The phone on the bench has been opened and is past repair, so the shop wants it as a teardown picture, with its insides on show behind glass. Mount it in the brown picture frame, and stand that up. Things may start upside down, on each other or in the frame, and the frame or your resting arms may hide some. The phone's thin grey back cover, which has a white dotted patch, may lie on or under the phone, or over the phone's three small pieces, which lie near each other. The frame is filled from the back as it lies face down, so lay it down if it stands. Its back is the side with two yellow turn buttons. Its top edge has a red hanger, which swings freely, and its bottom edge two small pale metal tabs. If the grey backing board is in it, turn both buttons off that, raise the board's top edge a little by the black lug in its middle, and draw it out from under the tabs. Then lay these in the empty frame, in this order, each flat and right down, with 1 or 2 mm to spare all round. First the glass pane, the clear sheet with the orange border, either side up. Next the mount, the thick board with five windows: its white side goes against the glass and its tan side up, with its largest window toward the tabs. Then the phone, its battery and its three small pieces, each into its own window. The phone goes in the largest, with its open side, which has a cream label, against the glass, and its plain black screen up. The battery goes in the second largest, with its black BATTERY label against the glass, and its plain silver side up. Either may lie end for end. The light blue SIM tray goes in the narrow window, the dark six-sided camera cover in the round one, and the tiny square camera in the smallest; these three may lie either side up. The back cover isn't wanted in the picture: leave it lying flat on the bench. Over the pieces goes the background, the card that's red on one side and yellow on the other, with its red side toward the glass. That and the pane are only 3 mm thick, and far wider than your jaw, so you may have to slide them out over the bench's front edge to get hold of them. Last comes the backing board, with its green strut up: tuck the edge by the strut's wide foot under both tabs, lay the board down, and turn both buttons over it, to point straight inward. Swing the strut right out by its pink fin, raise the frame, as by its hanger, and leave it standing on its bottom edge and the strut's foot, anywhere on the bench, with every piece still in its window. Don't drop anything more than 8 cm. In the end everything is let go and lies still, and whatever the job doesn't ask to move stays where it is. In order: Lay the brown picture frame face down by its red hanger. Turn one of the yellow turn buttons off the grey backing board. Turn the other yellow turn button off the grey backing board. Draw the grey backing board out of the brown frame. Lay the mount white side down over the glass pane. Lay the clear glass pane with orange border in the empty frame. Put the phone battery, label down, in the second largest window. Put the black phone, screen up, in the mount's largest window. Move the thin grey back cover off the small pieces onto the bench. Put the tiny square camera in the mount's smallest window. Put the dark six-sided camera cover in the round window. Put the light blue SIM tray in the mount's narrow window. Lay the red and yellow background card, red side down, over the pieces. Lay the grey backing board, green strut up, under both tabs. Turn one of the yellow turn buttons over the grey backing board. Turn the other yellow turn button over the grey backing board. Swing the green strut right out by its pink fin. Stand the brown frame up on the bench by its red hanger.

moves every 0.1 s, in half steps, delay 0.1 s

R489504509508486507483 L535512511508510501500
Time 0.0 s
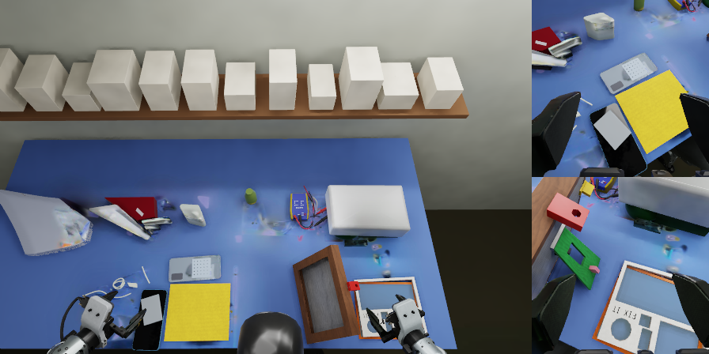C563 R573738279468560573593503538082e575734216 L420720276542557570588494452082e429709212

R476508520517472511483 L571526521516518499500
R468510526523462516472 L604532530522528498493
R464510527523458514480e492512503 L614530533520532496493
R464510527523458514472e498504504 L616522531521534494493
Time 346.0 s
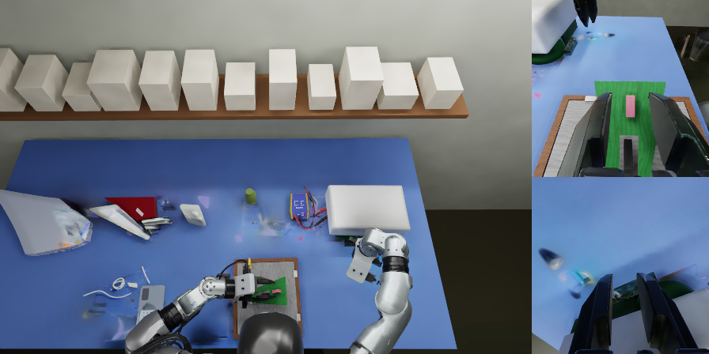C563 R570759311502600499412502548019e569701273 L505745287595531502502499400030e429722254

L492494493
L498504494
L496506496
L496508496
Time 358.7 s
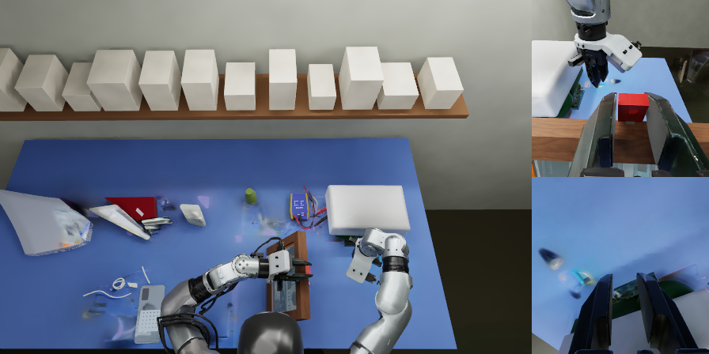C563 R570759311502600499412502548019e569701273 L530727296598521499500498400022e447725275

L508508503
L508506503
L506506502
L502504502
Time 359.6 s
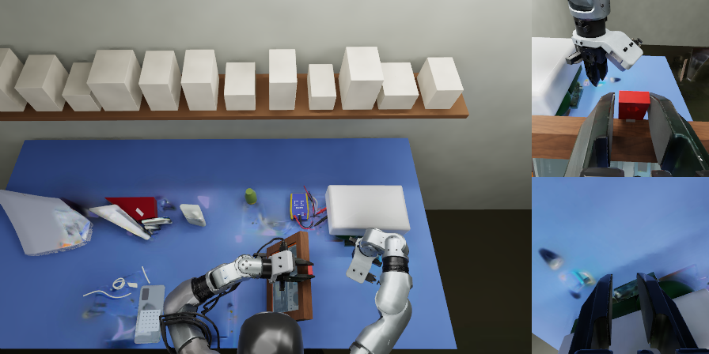C563 R570759311502600499412502548019e569701273 L531729297597524500501496400042e448726275

L502492500
L502492500
L502492500
L502492500
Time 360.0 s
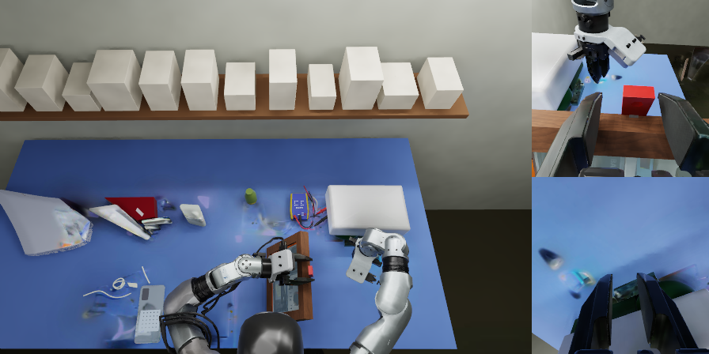C563 R570759311502600499412502548019e569701273 L531729297597523500501496400046e447725275

L502492500
L502492500
L502492500
L502494500
L502494498
L502494500
L502494498
L502494498
L502494498
L502494498
L502496498
L502496498
L502496498
L502496498
L502496498
L480480498
L460462499
L438456497
L432460493
L416478494
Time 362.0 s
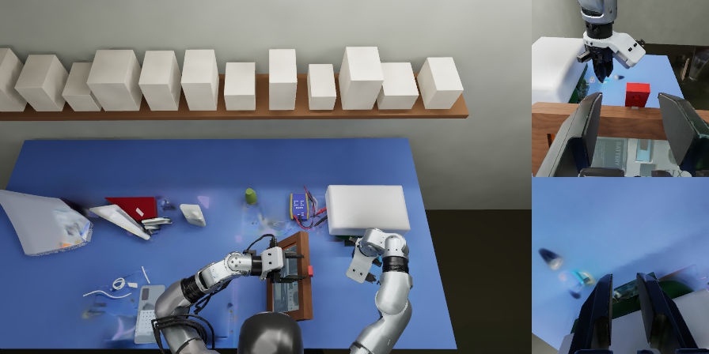C563 R570759311502600499412502548019e569701273 L522723297597523501502498400046e441722271

L406492493
L400498494
L400494496
L396496500
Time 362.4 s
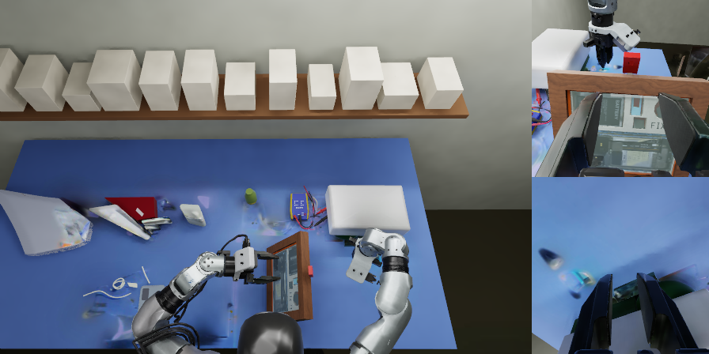C563 R570759311502600499412502548019e569701273 L505723296597523499500495400046e432718261

L393496504
L430494503e485494465
L468492504e495504486
L492494503
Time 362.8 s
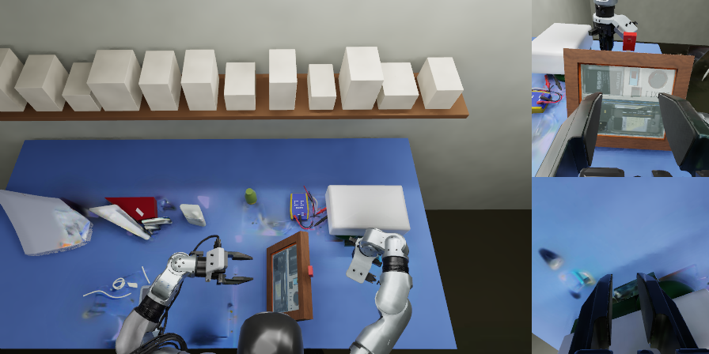C563 R570759311502600499412502548019e569701273 L492723296598521499500497400046e428715254

L494500504
L496502502
L496502502
L496502502
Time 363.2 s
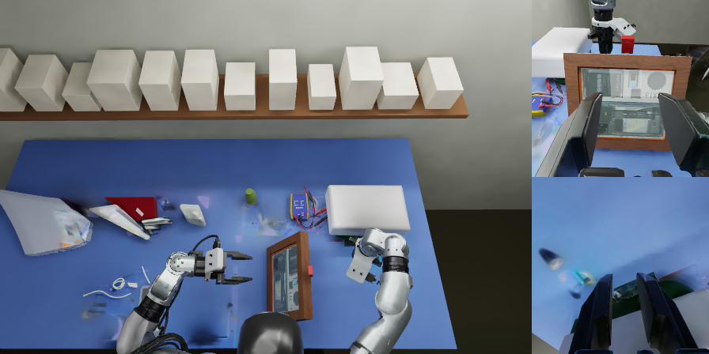C563 R570759311502600499412502548019e569701273 L492722296598522499500497400046e428716254

L496504502
L496504502
L496504502
L496504502
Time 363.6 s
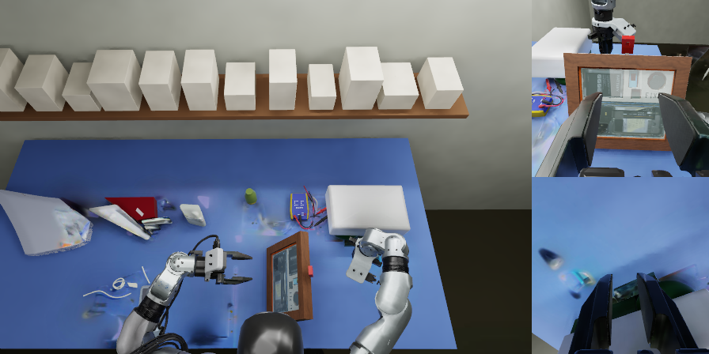C563 R570759311502600499412502548019e569701273 L492722296598522499500497400046e428716254

L496502502
L496502502
L496504504
L496504504
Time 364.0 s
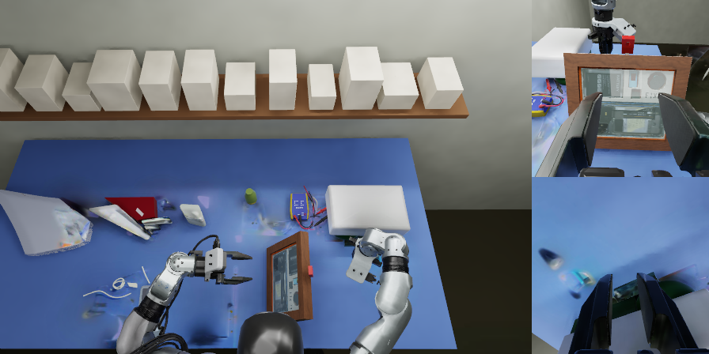C563 R570759311502600499412502548019e569701273 L492722296598522499500497400046e428716254

L496504504
L496504502
L498504502
L498502500
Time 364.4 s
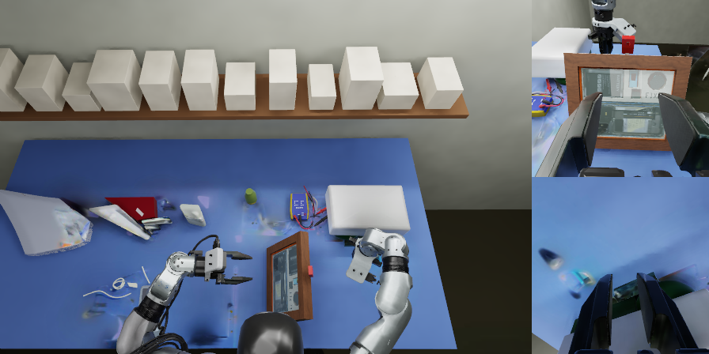C563 R570759311502600499412502548019e569701273 L492722296598522499500497400046e428716254

L498504500
L498502502
L496502502
L496502502
L498502502
L498502502
done
